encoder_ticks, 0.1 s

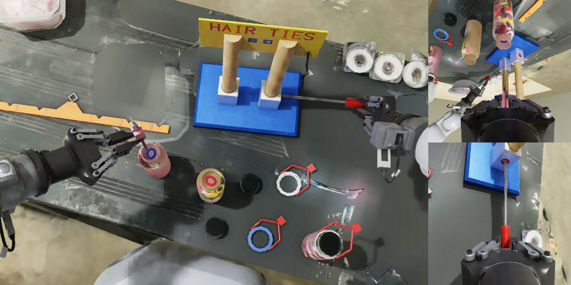R joints -16 50 -58 56 -4 8 -18, 561 -237 62, 46 38 -81, 83 14 54, 18. L joints 93 -87 -52 -120 -166 -13 -68, 326 152 287, 59 -61 -53, 71 70 -1, 11. Camera 165 -23 1134, 21 6 -98, 26 -97 0
1862,2615,1389,2681,2005,2142,1842,18,3107,1054,1453,685,162,1895,1279,11

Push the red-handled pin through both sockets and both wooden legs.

1862,2617,1388,2691,2004,2132,1841,0,3107,1054,1453,685,162,1895,1279,0
